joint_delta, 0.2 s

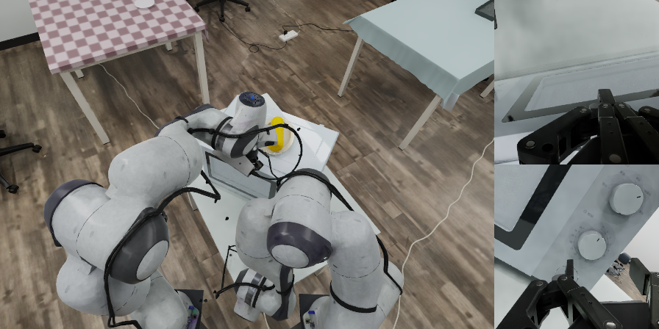R joints 47 29 28 -157 -81 77 -31, 291 -123 111, 91 -42 0, -35 -74 57, 62. L joints -44 -7 14 -131 5 123 2, 435 39 247, 0 3 -100, 57 82 3, 0. Camera -135 28 1129, 56 1 -83, 4 -100 2

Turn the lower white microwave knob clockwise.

R500500500500500500500501 L500509506509477508518500
